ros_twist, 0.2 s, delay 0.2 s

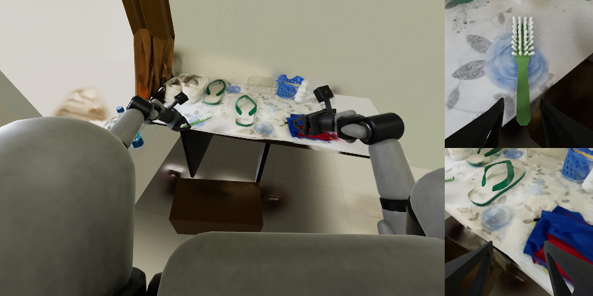R 566 -220 105, 77 36 -53, 42 -91 0, 65. L 654 233 14, 41 -54 -74, -78 -62 3, 44. Base. Camera 64 61 482, 69 1 -72, 2 -100 0

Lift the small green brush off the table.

right_twist: {linear: {x: 0.000, y: 0.000, z: 0.000}, angular: {x: 0.00, y: 0.00, z: 0.00}}
right_gripper: {position: 0.065}
left_twist: {linear: {x: 0.003, y: 0.005, z: -0.002}, angular: {x: 0.01, y: -0.01, z: 0.00}}
left_gripper: {position: 0.000}
cmd_vel: {linear: {x: 0.000, y: 0.000}, angular: {z: 0.00}}
